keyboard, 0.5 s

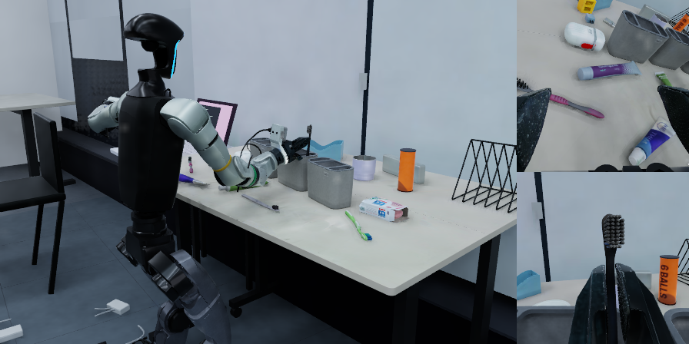R 144 291 1421, 80 -35 49, 53 2 -85, 8. L -322 287 1663, 91 35 22, 35 -39 -85, 82. Camera 450, 0 27 96, 100 1 0

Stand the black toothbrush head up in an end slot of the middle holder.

R> a1 f2 z32
